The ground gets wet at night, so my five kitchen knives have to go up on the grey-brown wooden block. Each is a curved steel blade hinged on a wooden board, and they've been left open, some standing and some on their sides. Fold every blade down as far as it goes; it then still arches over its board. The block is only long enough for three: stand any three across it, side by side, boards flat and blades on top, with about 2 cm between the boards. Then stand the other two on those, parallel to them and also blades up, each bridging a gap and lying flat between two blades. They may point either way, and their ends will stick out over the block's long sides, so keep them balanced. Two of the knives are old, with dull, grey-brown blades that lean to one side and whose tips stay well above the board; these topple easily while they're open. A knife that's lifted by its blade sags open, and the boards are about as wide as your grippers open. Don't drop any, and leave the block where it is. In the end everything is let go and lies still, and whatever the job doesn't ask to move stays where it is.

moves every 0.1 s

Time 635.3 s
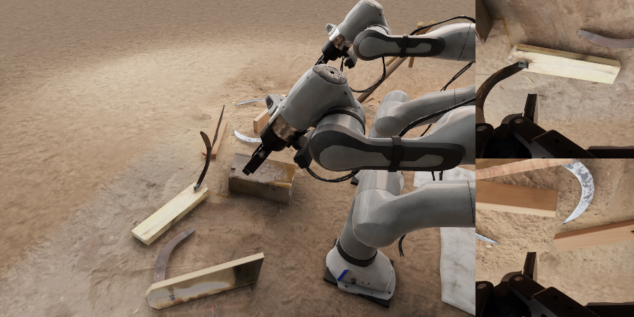C541 R575634540455587523456501410087e702593460 L508636403457588520455498411088e648594348

R489495498497508500500
R477490496494515500500
R466490495495514499500
R465495496496511499500
R466497495497510500500
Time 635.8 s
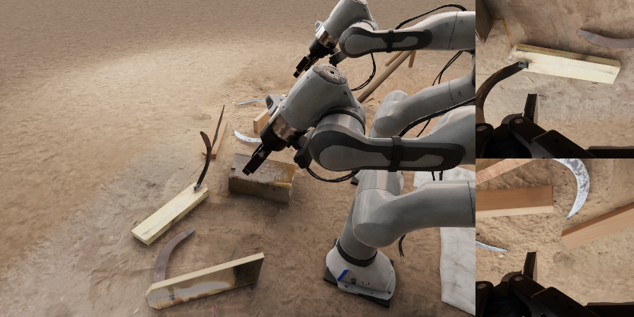C541 R561631538461589525438494422087e691583461 L508636403457588520455498411088e648594348

R478497496498506500500
R477498497498505500500
R472499496497507501500
R462500493498508501500
R475500497499505500500
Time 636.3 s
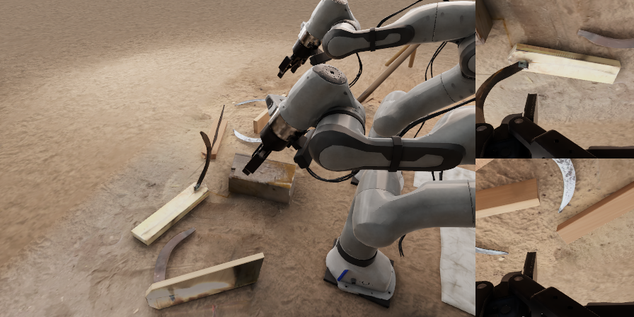C541 R547631535463589526429491430087e678575465 L508636403457588520455498411088e648594348

R479500497499505500500
R473500494498507501500
R462502492498507500500
R475501497498504500500
R478500497499504500500
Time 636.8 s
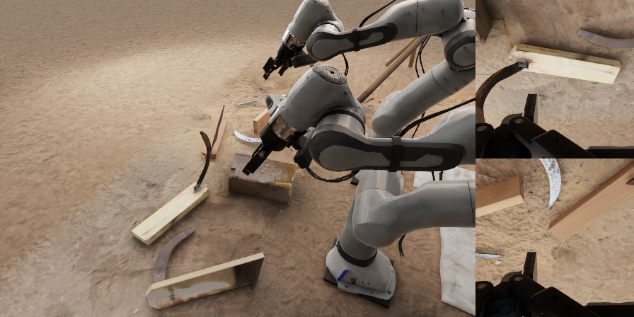C541 R533632533465590526423488437087e666570468 L508636403457588520455498411088e648594348

R474501492499506501500
R463504490498507500500
R476502498499505500500
R479501497499505500460
R475502490499507501460
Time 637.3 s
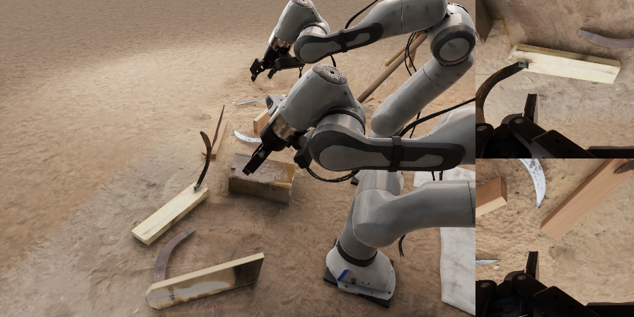C541 R520633528466590527417485446080e655567472 L508636403457588520455498411088e648594348

R464505487498508501460
R476503496499505500460
R479503495499505500460
R475504488499508501460
R466507484499509501460
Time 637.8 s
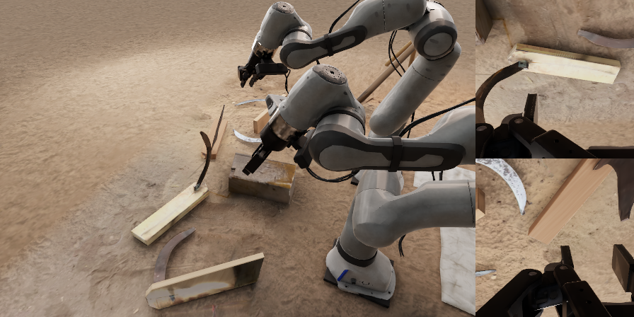C541 R505636522468590528411482458032e643566478 L508636403457588520455498411088e648594348

R478505494499506500463
R481504493499506501472
R477506485498509502481
R470511479498511501491
R480507491499507500500
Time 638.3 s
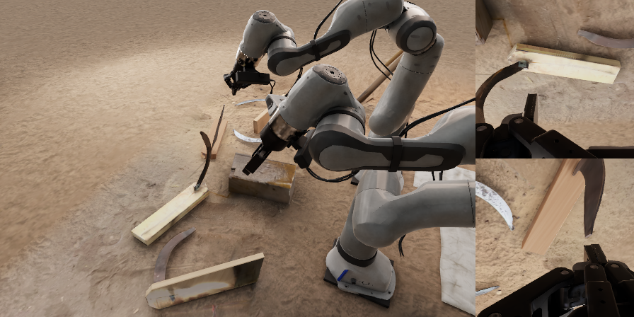C541 R493640515471591529406479472000e631567487 L508636403457588520455498411088e648594348

R484507490499508501500
R484512481498513503500
R481515478498512502500
R484514486499511502500
R490511491499511502500
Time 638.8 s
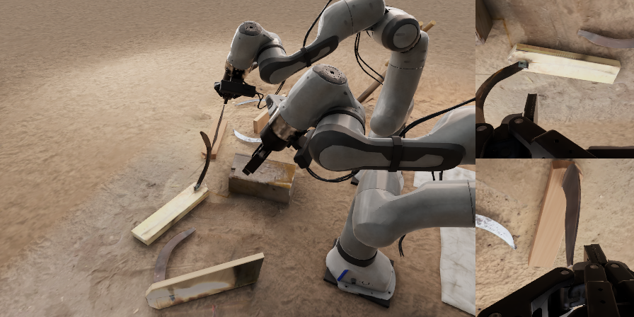C541 R485647507473591532404474493000e621570493 L508636403457588520455498411088e648594348

R493511487499510502500
R494508491499507502500
R496507497499506502500
R498508498499507501500
R498508498500506501500
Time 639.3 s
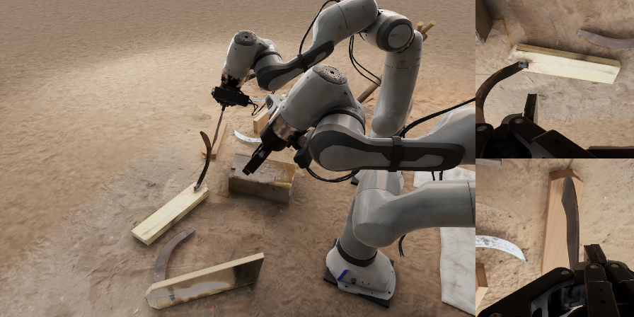C541 R483651503475591533404471506000e617572494 L508636403457588520455498411088e648594348

R497506497500505501500
R498506498500505502500
R498506499500505501500
R498506498500505501500
R498503499
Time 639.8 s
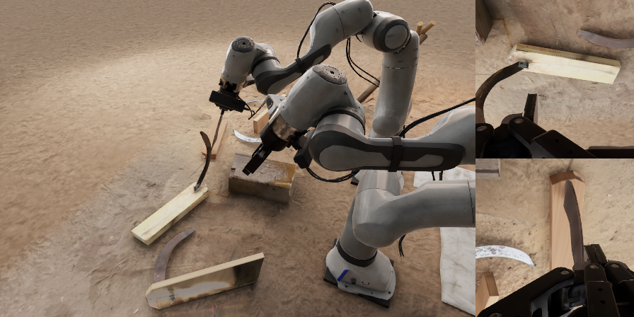C541 R483655502476591535406469515000e615573495 L508636403457588520455498411088e648594348

hold
hold
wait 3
R498510512
R496520523
R495521523
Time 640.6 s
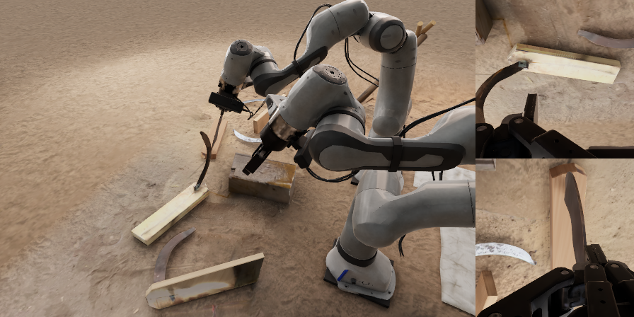C541 R481660508477591535406470516000e613574497 L508636403457588520455498411088e648594348

R497517522
R500513524500501500500
R500510519
R500507521
R504504527
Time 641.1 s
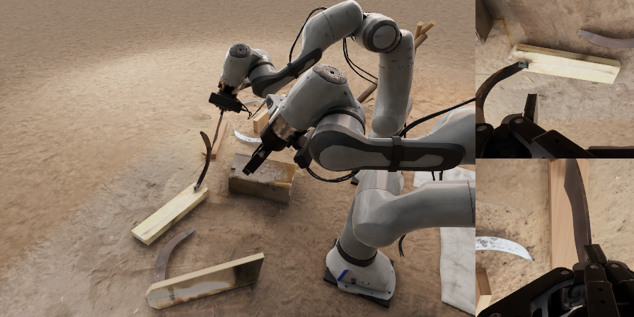C541 R481664519477590536406470517000e612575500 L508636403457588520455498411088e648594348

R504504525
R503506523
R504507523
R505508535
R504510535
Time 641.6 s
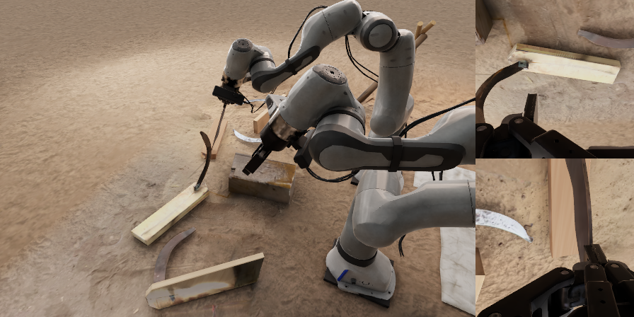C541 R484666536477590536406470517000e613575504 L508636403457588520455498411088e648594348

R502511531
R502511530
R501515531
R500517530
R500518529
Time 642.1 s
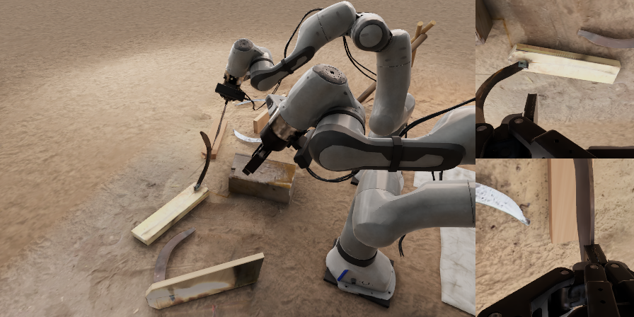C541 R484672552477591536406470517000e611578510 L508636403457588520455498411088e648594348

R499519528
R498520528
R498520528
R498517525
R498514522
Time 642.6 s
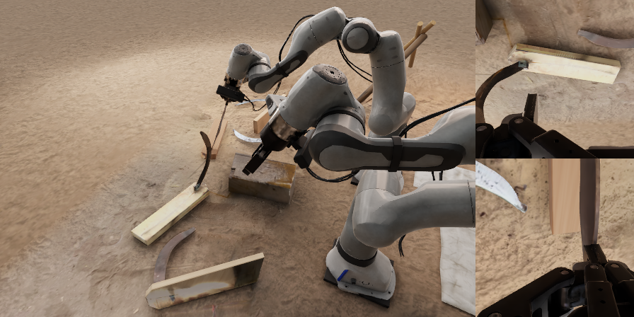C541 R484682566477591535406470517000e607583517 L508636403457588520455498411088e648594348

R499511520
R499511520
R498509512
R497507504
R497504498
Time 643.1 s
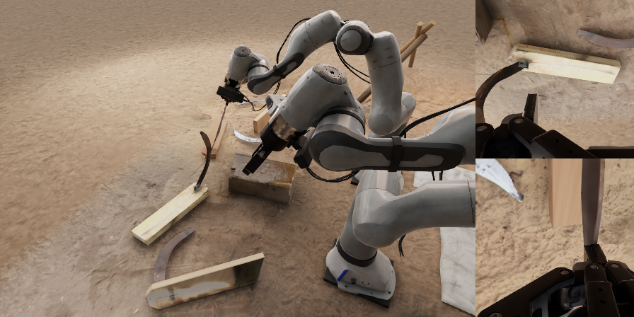C541 R484687573477591536406470516000e605586520 L508636403457588520455498411088e648594348

R497505498
R497506498
R497506498
R500497496
R503488496
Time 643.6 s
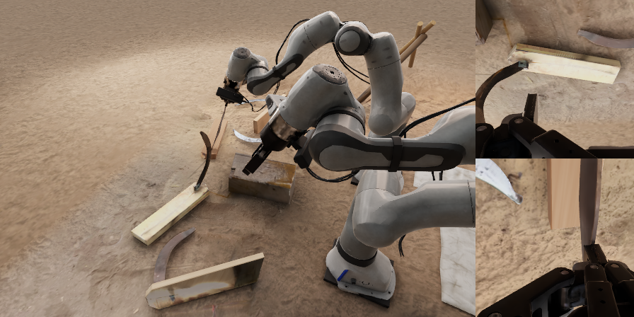C541 R483688573477591536406470516000e604587521 L508636403457588520455498411088e648594348

R510470496
R516457497
R512471497
R505494497
R499509499
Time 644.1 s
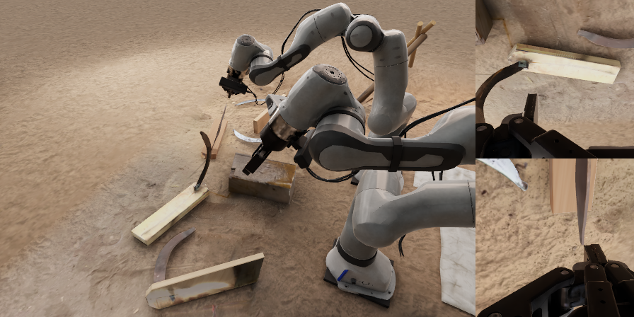C541 R487675572477591535406470516000e610581516 L508636403457588520455498411088e648594348

R499502502
R500496501
R501499498
hold
hold
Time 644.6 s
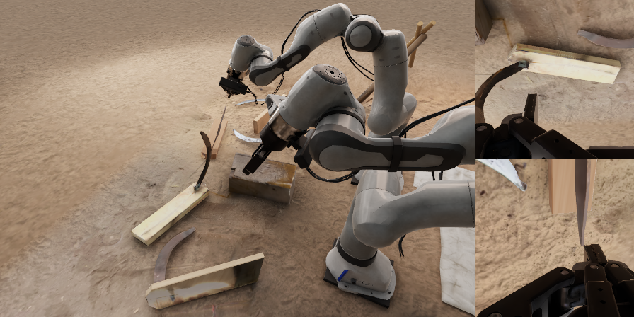C541 R487675572477591535406470516000e610581516 L508636403457588520455498411088e647593348

hold
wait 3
R506488506499495498500 L497500505499495498500
R512475512499490497500 L494500509499490495500
R516468515498490496500 L491499512498488494500
R518476514499491496500 L487500518499488496500
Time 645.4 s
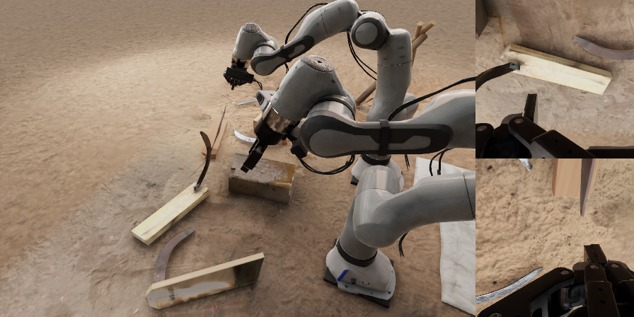C541 R492666577477592532404474505000e615578515 L505636406460591513468500405088e643587354

R519483515499492496500 L485502524499489497500
R522483520499493497500 L482504528499489497500
R514489510499496498500 L487501516500493498500
R513491509499496499500 L487500517500494499500
R518492514499494498500 L486502523501492499500
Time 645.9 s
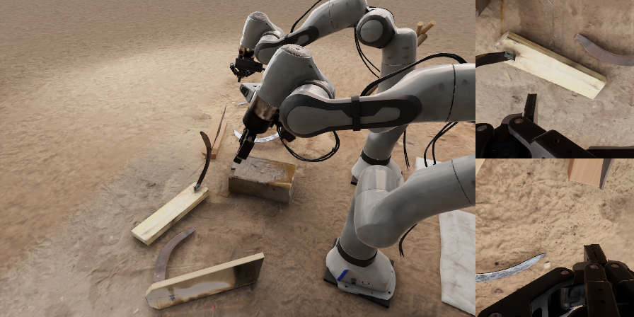C541 R501659585477593528403478495000e620575514 L498637417462592507483500401088e632577363

R526486523499494497500 L480506533499491498500
R516491512500496498500 L484504522500494499500
R513492508500495498500 L487502518500494500500
R520491514500494498500 L488503522500493499500
R528487522499494498500 L482507533499492498500
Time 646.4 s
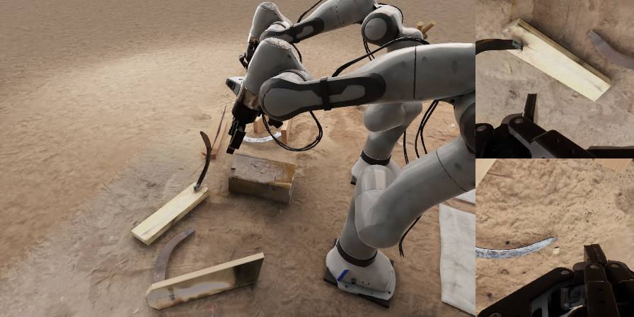C541 R512653595478594526403482485000e625573513 L490641431465593502497501400088e620570372

R517492512499496498500 L484504521500494499500
R515494508499495498500 L487502518500495500500
R521491513500493497500 L489503523500493500500
R529487519500493497500 L483507534500492499500
R518492510500496498500 L486506522499495499500
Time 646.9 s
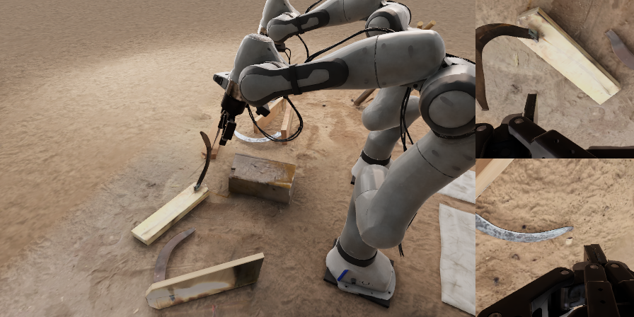C541 R523648603480595524404486476000e629571511 L483644445466594498508501400088e605567380

R515493506500495498500 L489504519499494499460
R523492510500491497500 L491504525500492499460
R531488515500491496500 L487508534500492499460
R519492508500494498500 L488506521500494499460
R513494502500493497500 L492505519500494499460
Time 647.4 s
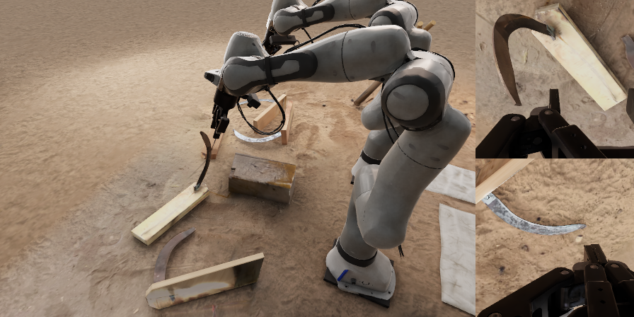C541 R534644608481596522408491463000e632570509 L478647457468595495521502402052e590566386

R518493502501490496500 L494506526500491499460
R525490505501490496500 L491511535500490499460
R516494502500493498500 L491508523500494499463
R508498500500493497500 L495506520500493499472
R506499500501490496500 L499508525500489499481
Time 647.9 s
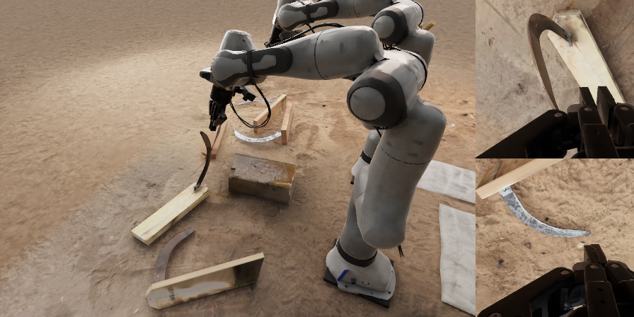C541 R542641609484596521415497448000e633569507 L475651470472595491536502407005e577568391

R509497501502489496500 L498514536500489499491
R507497501501493497500 L495509522500493499500
R503499499 L498507518500491499500
L504509522500487499500
L504515529500488499500
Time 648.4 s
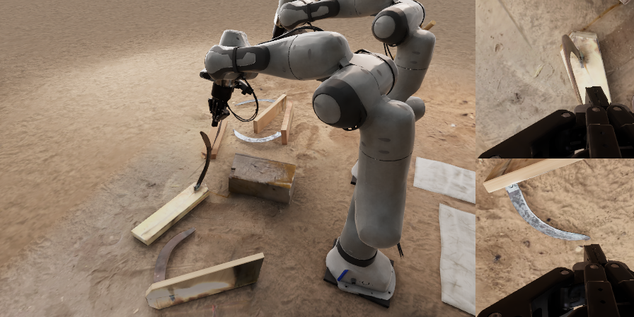C541 R544641609485597521419500441000e634569506 L476658484476596487554502416000e564574397

L501514521500489499500
L501508512501489500500
L504507512500491500500
L503507511500493500500
L500504506500495500500
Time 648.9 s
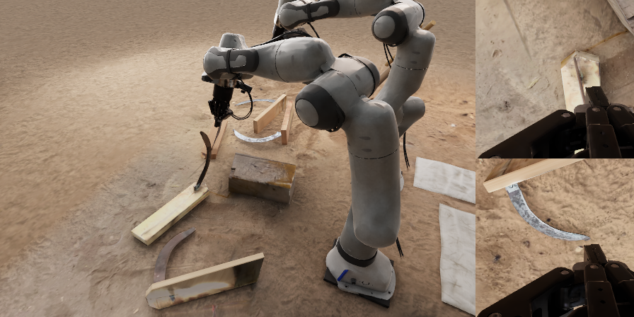C541 R544641610485597521419500441000e634569506 L477663490480597484567502425000e558578403

L499503503500495500500
L501505503500494500500
L501507505501493499500
L500506505501493499500
L501505504500494499500
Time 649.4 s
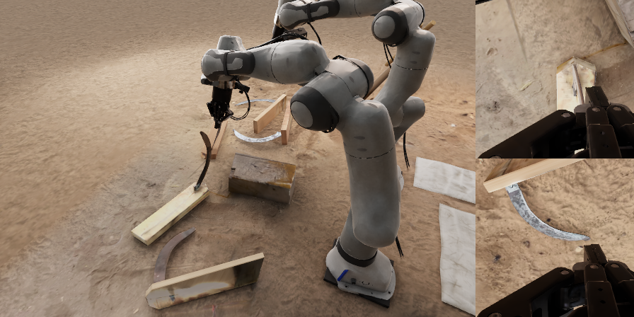C541 R544640609485597521419500441000e634569506 L477666492483597483575502434000e555580405

L502504504500495500500
L501502502
hold
hold
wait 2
L493511493
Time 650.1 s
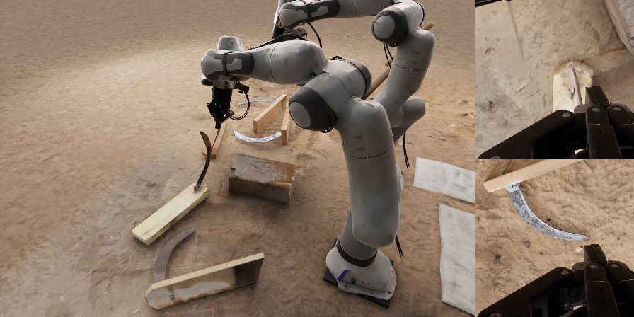C541 R544640609485597521419500441000e634569506 L477667492483597482578502437000e554581405

L487522485
L485525483
L484514482
L482504479
L479495474
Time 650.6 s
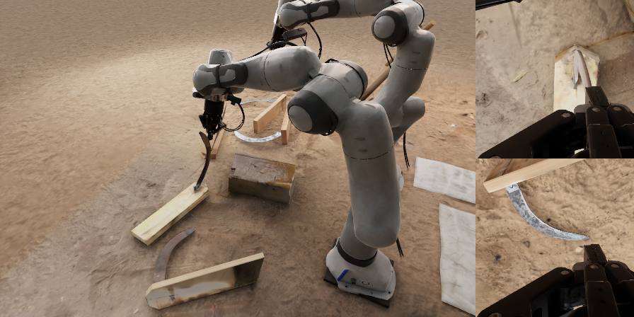C541 R544640609485597521419500441000e634569506 L469674482483597483577502437000e553581402

L479492473
L479491471
L479495471
L479497471
L479498471
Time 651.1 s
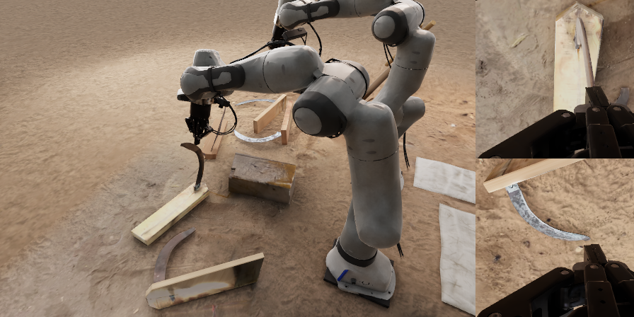C541 R544640609485597521419500441000e634569506 L458670470483597483577503437000e553579398

L487500482
L487502483
L483504478
L476505469
L485504481
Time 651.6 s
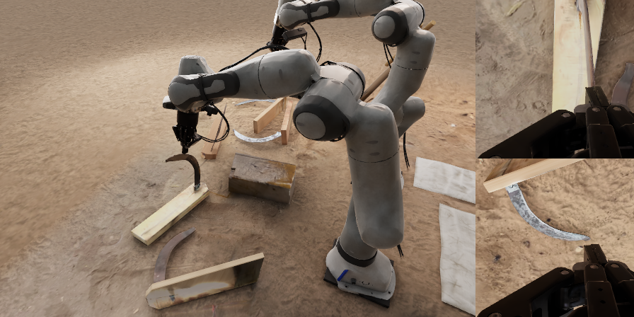C541 R544640609485597521419500441000e634569506 L448670456483597483578502437000e551579395

L488508486
L485511482
L477515472
L485512483
L490515489
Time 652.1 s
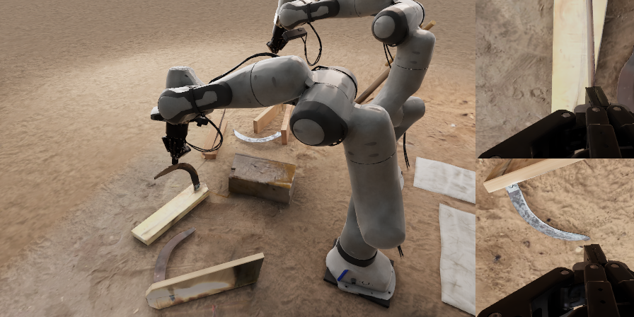C541 R544640609485597521419500441000e634569506 L440674446483597483578502437000e548581392

L489521488
L482530480
L489523489
L494521494
L494524493
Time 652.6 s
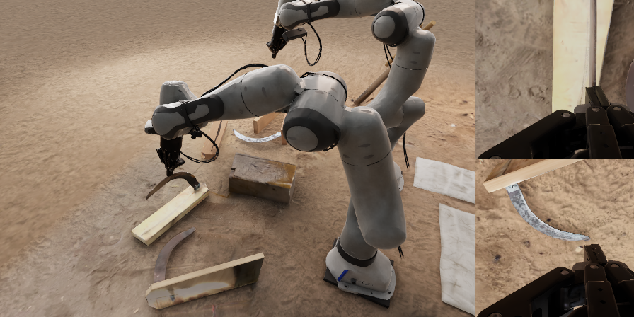C541 R544640609485597521419500441000e634569506 L434684440483597482577502437000e543584392

L489536488
L493528494
L494519496
L491514490
L492516491
